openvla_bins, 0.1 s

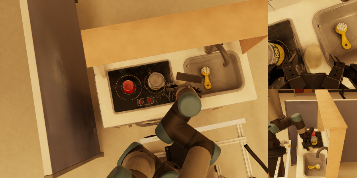R 198 -8 1313, 6 -21 98, 99 16 -2, 68. Camera 1415, 0 -14 -99

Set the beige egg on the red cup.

128 128 129 128 128 128 192
